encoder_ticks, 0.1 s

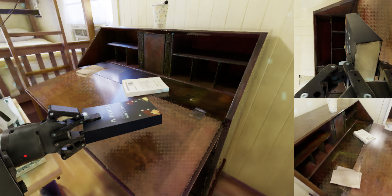R joints -59 36 -37 -152 105 72 93, 195 -369 65, 96 -26 -6, -6 0 -100, 30. Camera 71 -657 292, 65 59 -48, 67 -74 -1
1380,2456,1627,315,3239,2864,3104,30

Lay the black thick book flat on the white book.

1451,2356,1629,264,3283,2941,3150,0
